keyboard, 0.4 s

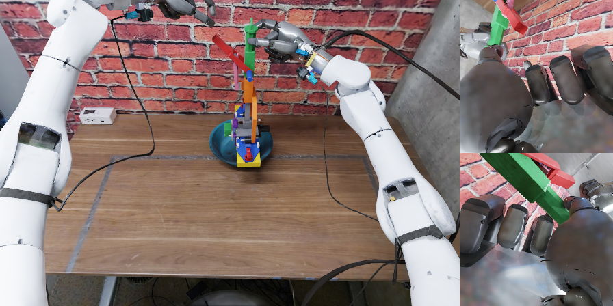R 55 366 731, -100 1 1, -1 -3 -100, 23, tips -19 -139 246, -16 -172 247, -3 -137 150, 18 -140 143, 34 -151 127. L -50 313 728, 67 74 2, 0 -2 100, 41, tips -48 141 239, -47 190 238, -19 146 142, 0 150 131, 19 159 122. Camera 890, 0 75 66, 100 0 0

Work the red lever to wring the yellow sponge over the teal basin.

R> w2 x23 L> d3 f1 w3 j1 z3
